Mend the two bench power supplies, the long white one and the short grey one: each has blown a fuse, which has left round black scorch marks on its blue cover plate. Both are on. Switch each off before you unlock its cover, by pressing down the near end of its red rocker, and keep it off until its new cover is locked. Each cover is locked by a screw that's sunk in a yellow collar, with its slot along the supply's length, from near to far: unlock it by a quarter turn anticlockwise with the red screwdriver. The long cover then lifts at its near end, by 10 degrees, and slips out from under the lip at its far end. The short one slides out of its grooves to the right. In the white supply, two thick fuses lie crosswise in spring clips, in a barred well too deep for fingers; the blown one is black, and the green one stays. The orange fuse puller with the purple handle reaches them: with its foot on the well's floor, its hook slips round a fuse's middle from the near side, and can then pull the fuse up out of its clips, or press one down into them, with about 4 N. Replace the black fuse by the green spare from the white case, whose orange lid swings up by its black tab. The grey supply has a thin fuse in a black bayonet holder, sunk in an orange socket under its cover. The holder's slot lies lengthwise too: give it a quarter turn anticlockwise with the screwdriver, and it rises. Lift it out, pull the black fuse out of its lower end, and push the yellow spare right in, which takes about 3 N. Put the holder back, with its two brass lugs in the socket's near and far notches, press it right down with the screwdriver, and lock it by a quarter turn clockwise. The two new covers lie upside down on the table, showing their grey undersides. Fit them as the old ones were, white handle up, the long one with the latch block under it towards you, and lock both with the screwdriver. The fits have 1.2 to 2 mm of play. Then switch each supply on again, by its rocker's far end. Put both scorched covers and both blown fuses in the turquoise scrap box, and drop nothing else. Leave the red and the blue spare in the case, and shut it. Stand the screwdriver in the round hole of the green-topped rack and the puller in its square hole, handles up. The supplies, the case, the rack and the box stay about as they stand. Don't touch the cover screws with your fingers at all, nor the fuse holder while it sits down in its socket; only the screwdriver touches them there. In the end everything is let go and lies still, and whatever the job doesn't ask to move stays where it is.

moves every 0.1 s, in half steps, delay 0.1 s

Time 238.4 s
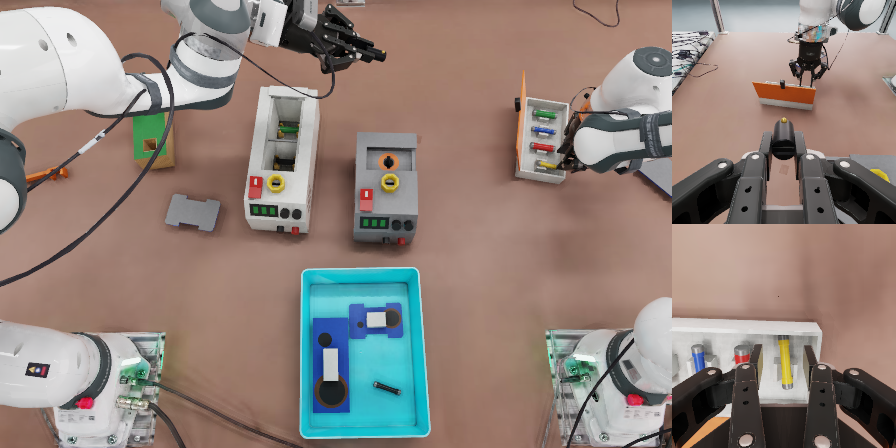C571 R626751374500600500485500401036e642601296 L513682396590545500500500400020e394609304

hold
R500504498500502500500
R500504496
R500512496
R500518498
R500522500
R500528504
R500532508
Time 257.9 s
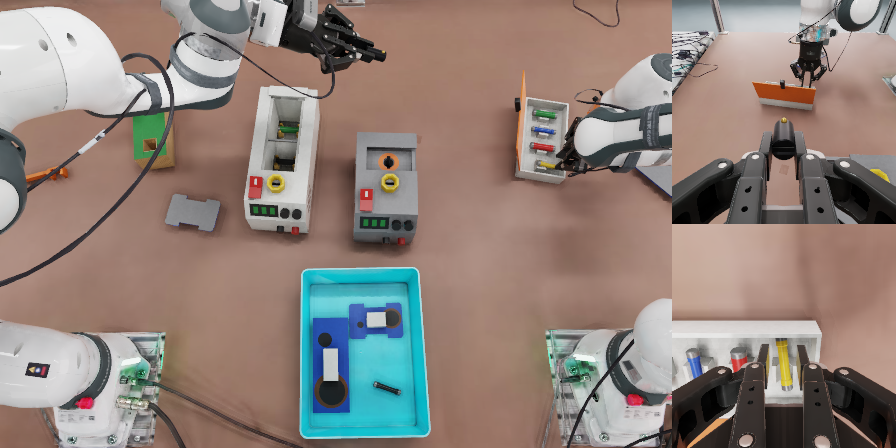C571 R626753374491600501481499402025e642601297 L513682396590545500500500400020e394609304

R496530508
R496536510
R496540512
R494542514
R494544514
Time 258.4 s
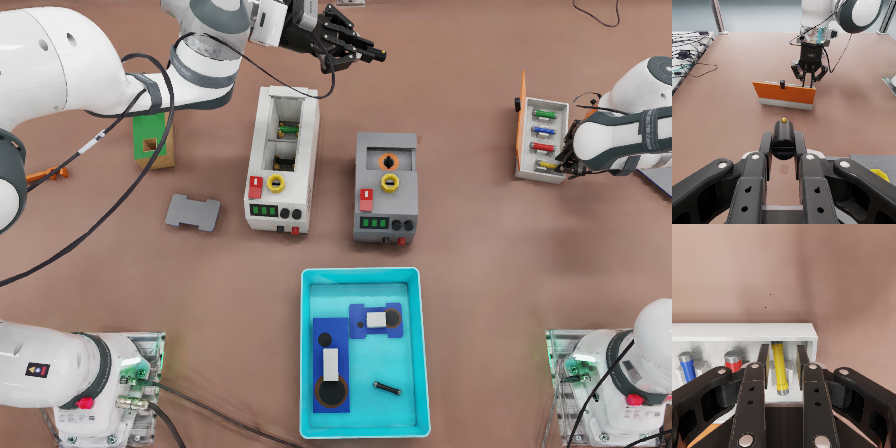C571 R626755373492600500481499402025e643602298 L513682396590545500500500400020e394609304

R494542514
R494538516
R494536516
R492534514
R492532514
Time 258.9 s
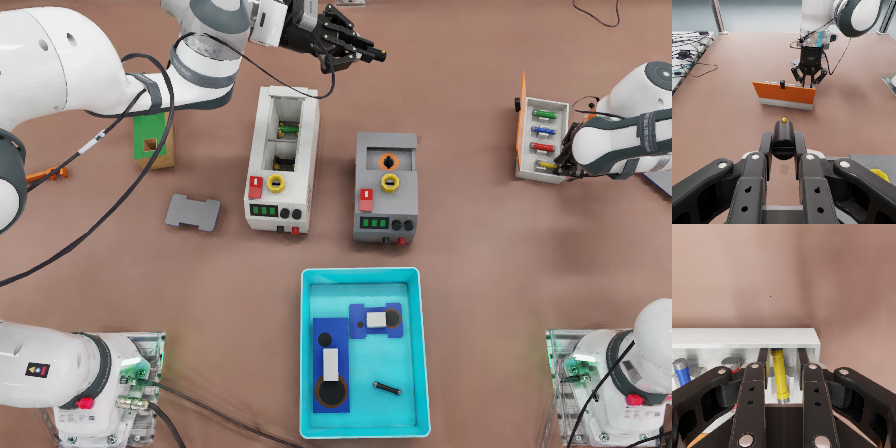C571 R627757373491600501481499402025e643603300 L513682396590545500500500400020e394609304

R492530514
R492528514
R492526514
R492524514
R494518514
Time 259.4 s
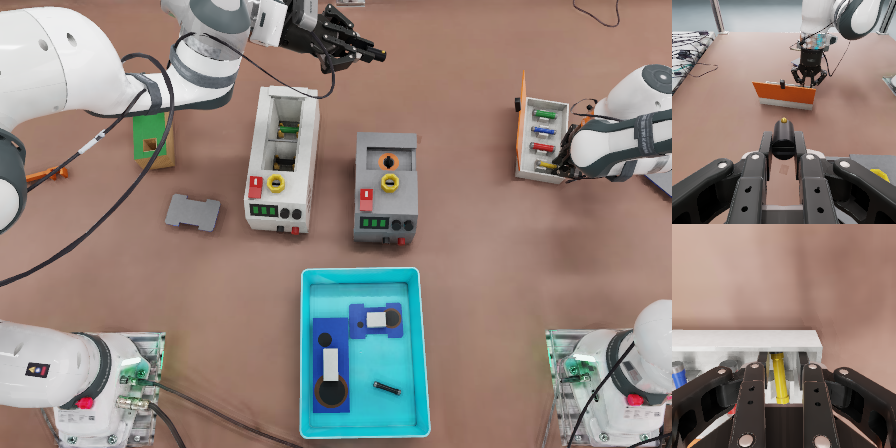C571 R626760373491600501481499402025e644604302 L513682396590545500500500400020e394609304

R498510512
R500502508
R500500500
hold
hold
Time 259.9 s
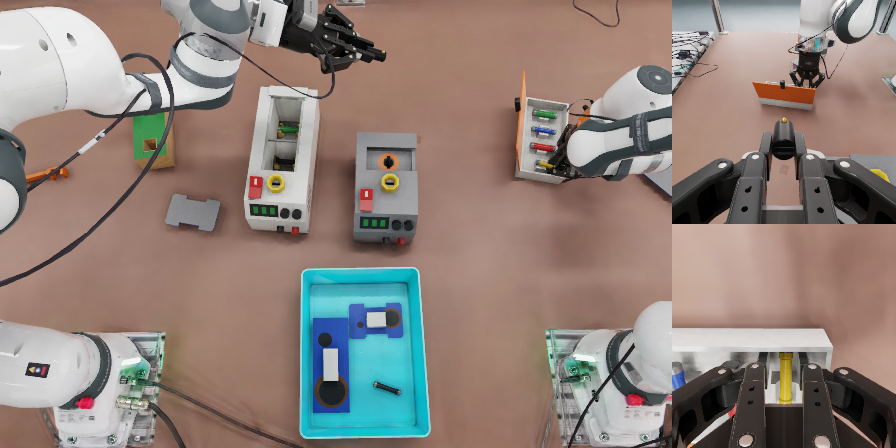C571 R625761374491600501481500402025e644605304 L513682396590545500500500400020e394609304

hold
R500498498
hold
R500498498500500500475
R500496498500500500475
R500498498500500500476
R500498496500500500488
R500498496500500500488
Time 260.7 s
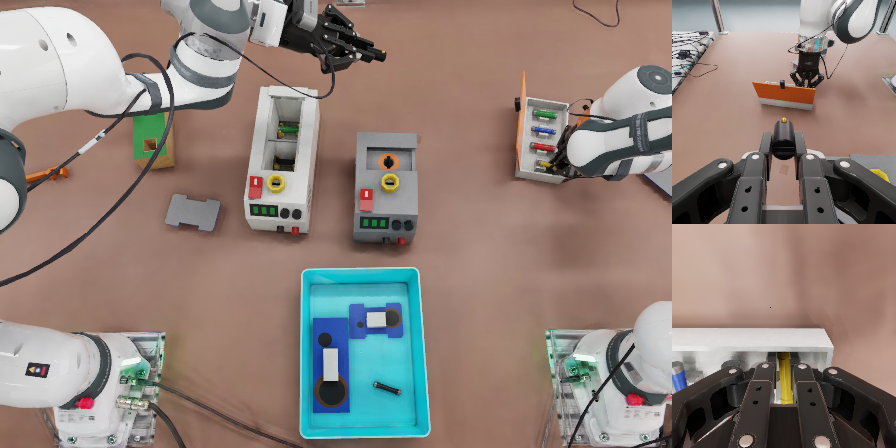C571 R625761375491600502481500402012e643605303 L513682396589545500500500400020e394609304

R500498496500500500488
R500498496
R500498496
R500498496
R500498496
R500498496
R500498496
R500498496
R500498496
R500498496
R500498496
R500498496
R500498496
R500492496
R500486496
R500474496
R500462496
R500448496
R502434496
R504400494
R506370492
R506348490
R508338488
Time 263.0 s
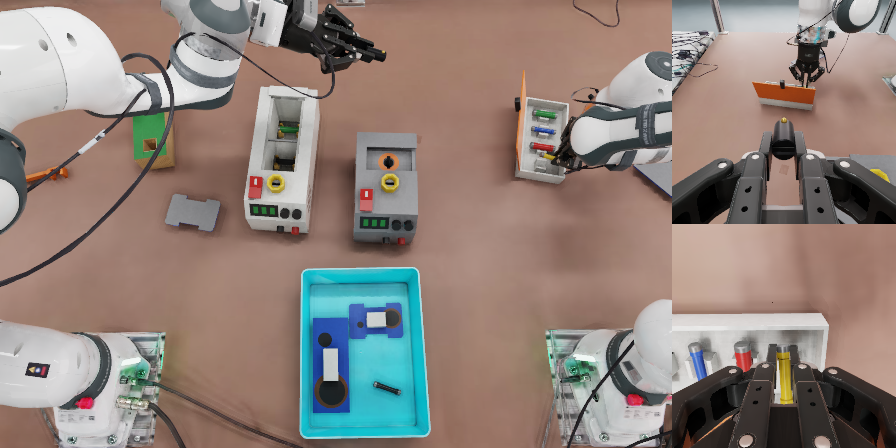C571 R624751376491600501480499402012e642601296 L513682396589545500500500400020e394609304

R494338490
R478344493
R450376501498496504490
R428406508498498506490
R412432515496498508490
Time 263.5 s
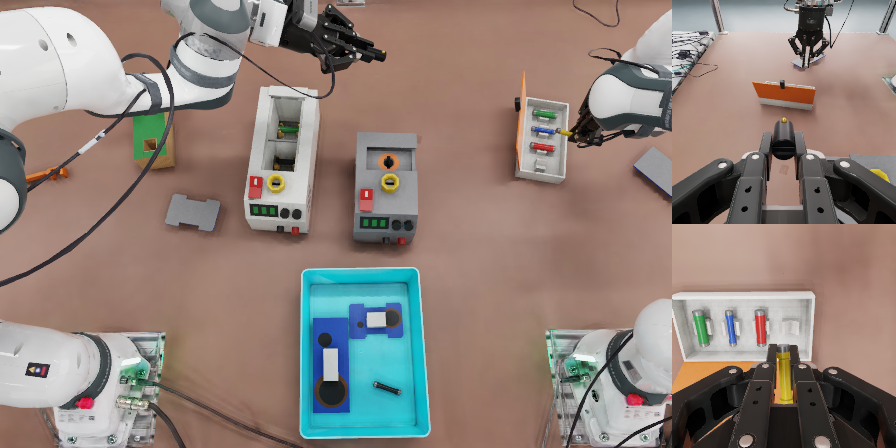C571 R621725378493600502481500402012e635595278 L513682396589545500500500400020e394609304

R430456510496500508490
R424462512496502508490
R418466516494502508490
R403466521494502510490
R419472520494502510490
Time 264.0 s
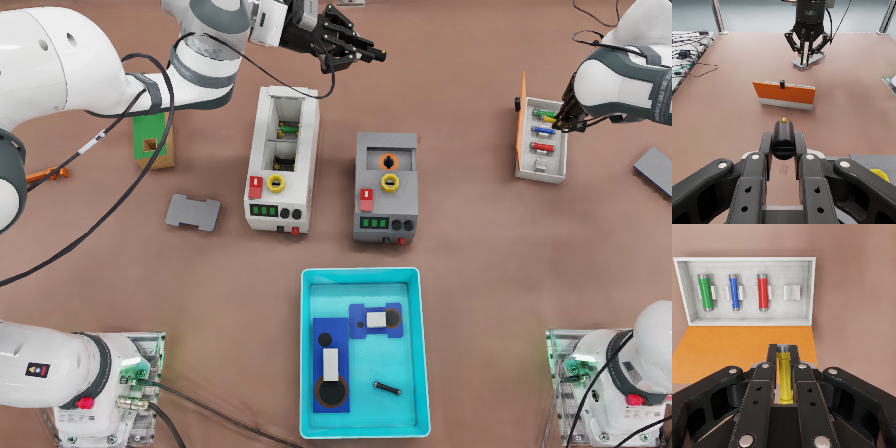C571 R608718381492600501480500402012e633595277 L513682396589545500500500400020e394609304

R417474522494502510490
R415472522492502508490
R403470523492500508490
R419474518492500506490
R419472518494498506490
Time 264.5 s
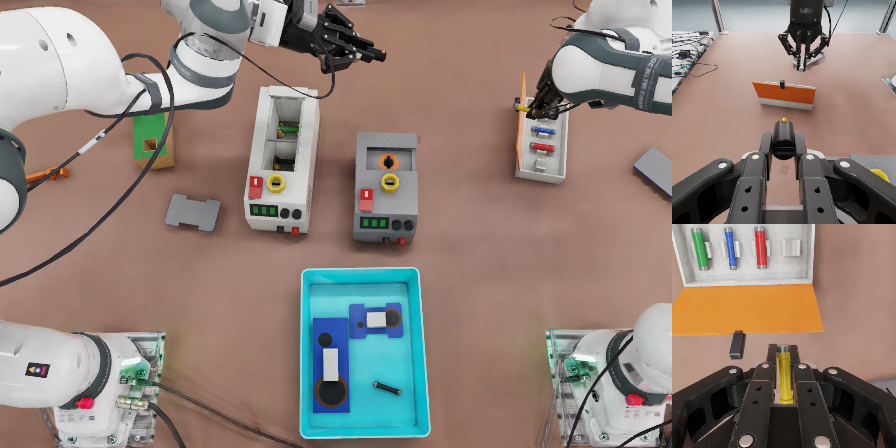C571 R594714385488599500479497402012e633596282 L513682396589545500500500400020e394609304

R419472520494498504490
R409468521492498504490
R426472516494498502490
R422472516492500504490
R420470516492500504490
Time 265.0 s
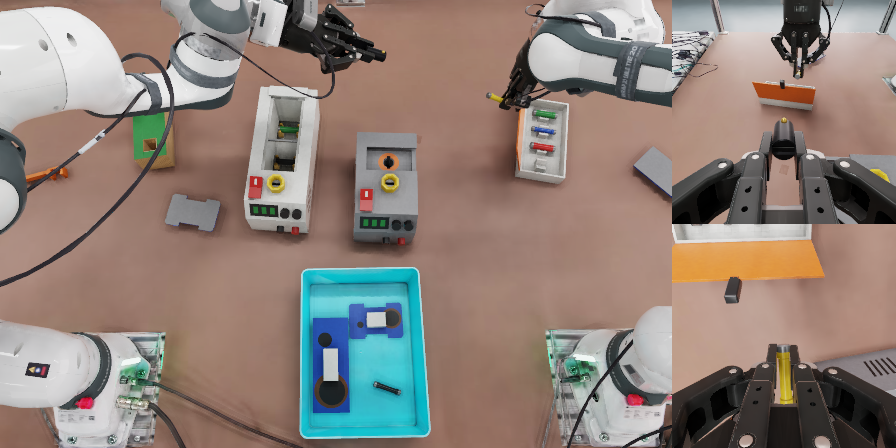C571 R582711387486599499478496403012e632598287 L513682396589545500500500400020e394609304

R409466517492500504490
R426470514494498504490
R422470512494498504490
R418468512494498504490
R408464513492498504490
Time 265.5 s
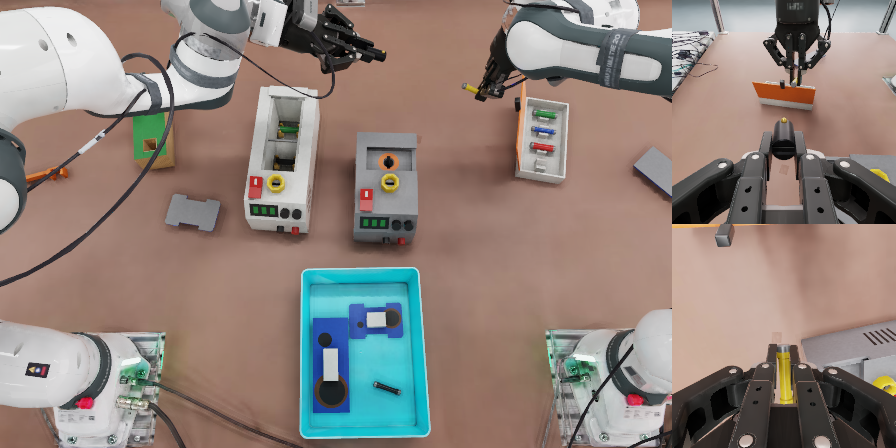C571 R567707390485599497477493403012e631600293 L513682396589545500500500400020e394609304

R424470510494498504490
R420468510492498504490
R418468512492498504490
R406462511492498504490
R424468510494498504490e477522535
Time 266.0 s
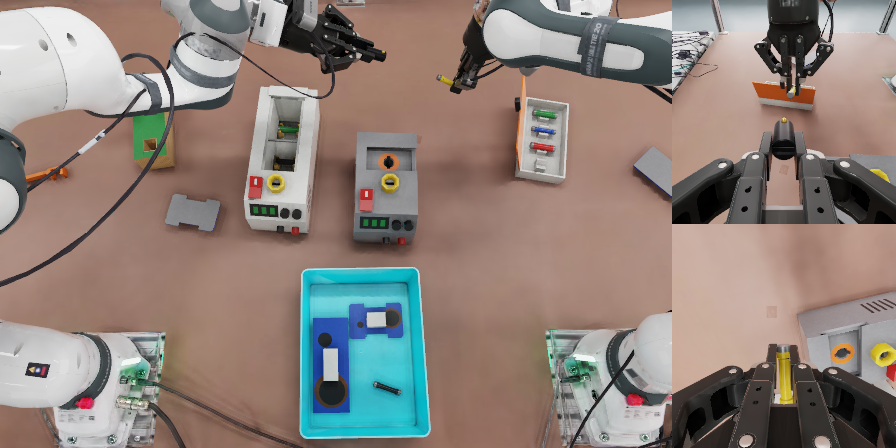C571 R553703392483598495476491403012e629603299 L513682396589545500500500400020e394609304

R422466508494498502490e473524535
R430466508494498502490
R432462506
R438464508
R448466506
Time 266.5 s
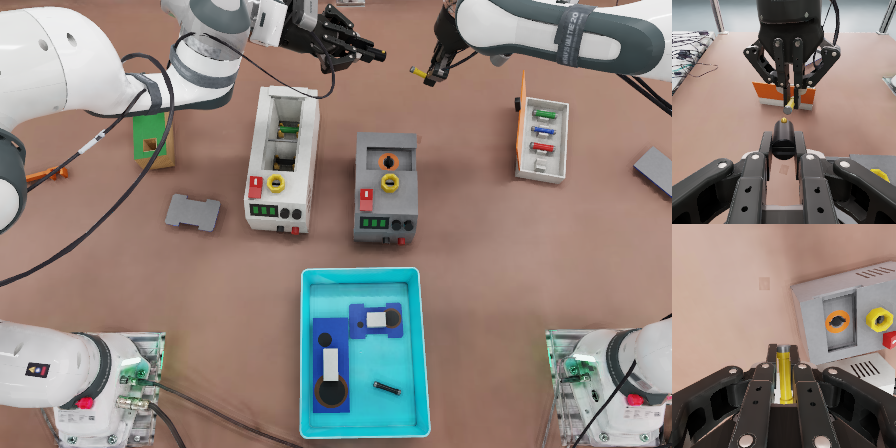C571 R542699393482598494476489404012e625606304 L513682396589545500500500400020e394609304

R456470507
R464474505
R470476503
R472478501
R474478501
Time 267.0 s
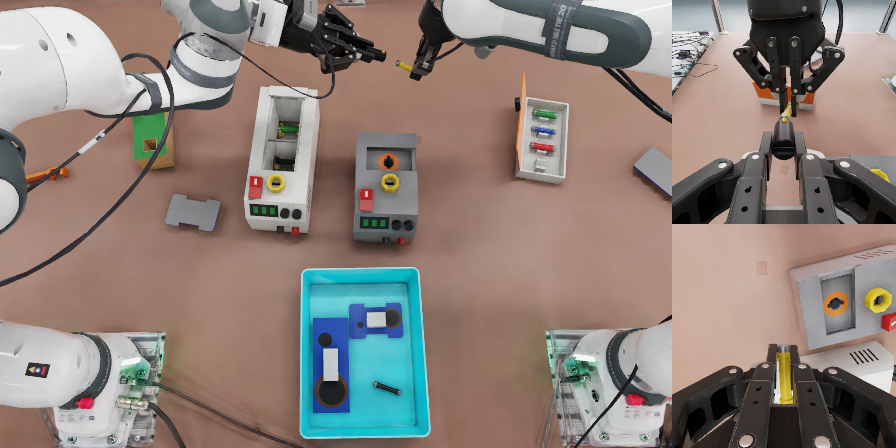C571 R535696394481598493475489404012e623609307 L513682396589545500500500400020e394609304

R474476499
R474476499
R480478497
R486482498
R490484498
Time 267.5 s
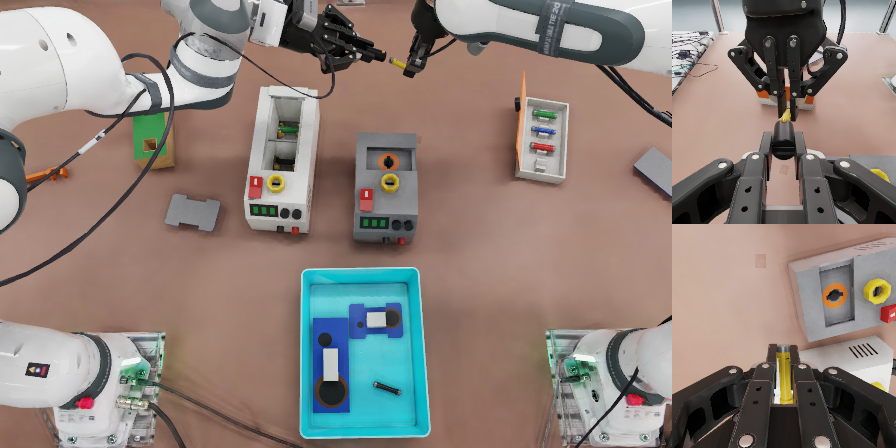C571 R532695395481598493475489404012e621610309 L513682396589545500500500400020e394609304

R492484498
R492484496
R492486498
R494492498
R498496500
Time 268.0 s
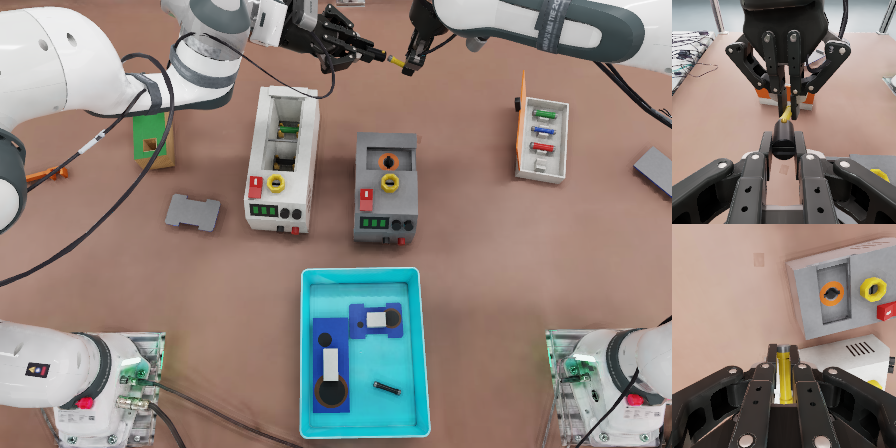C571 R531693394482598492476488404011e621611309 L513682396589545500500500400020e394609304

R500500500
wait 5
R500500500
R498498500
R496496500
R492496500
R490494500500498498490
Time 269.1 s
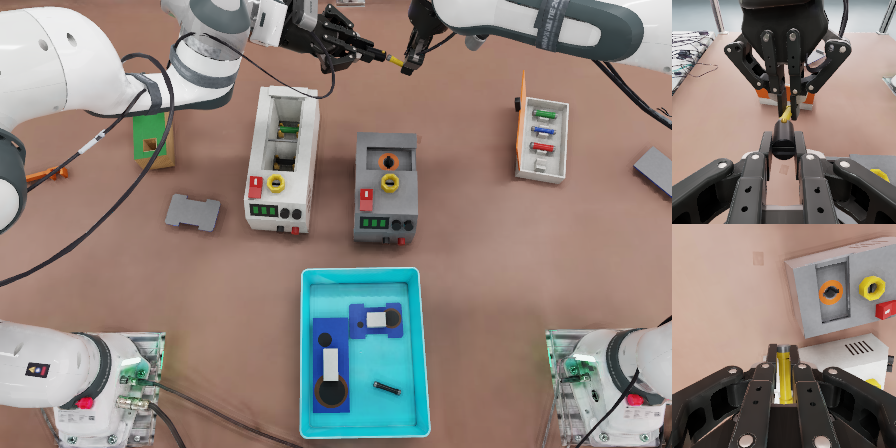C571 R531693395482598492476488404011e621611309 L513682396589545500500500400020e394609304

R488494500
R486494502
R486496502498500498490
R488498500
R490500498
